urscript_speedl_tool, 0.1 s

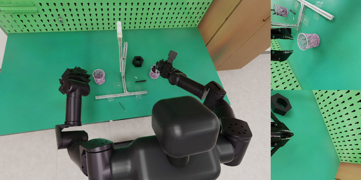R 323 994 712, 7 61 79, 95 20 -24, 12. L -217 949 540, 30 79 54, -75 -16 64, 29. Camera 1154, 10 90 42, 99 -11 0

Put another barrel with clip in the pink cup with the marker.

speedl(in_tool([-0.116, 0.000, 0.018, 0.00, 0.00, 0.00]), a=5) # right
rq_move(255) # right
speedl(in_tool([0.000, 0.000, 0.000, 0.00, 0.00, 0.00]), a=5) # left
rq_move(188) # left
